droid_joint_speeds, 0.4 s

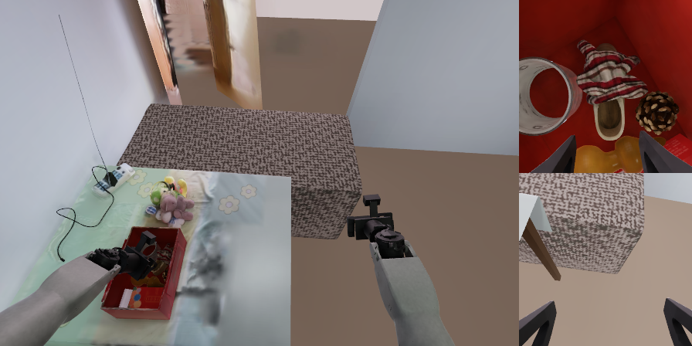R joints 7 -8 0 95 0 -38 0, 584 -286 234, 76 -7 -65, 2 -99 14, 89. L joints 7 55 -41 -73 36 26 20, 480 450 98, 35 -20 -92, -52 -86 -1, 50. Torso joints -47. Base. Camera 159 62 995, 63 0 -78, 1 -100 0

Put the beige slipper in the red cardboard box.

[0.00, 0.00, 0.00, 0.00, 0.00, 0.00, 0.00, 0.01, -0.20, 0.39, 0.19, -0.57, 0.03, 0.12, 0.14, 0.43, 0.000, 0.000, 0.000, 0.000]
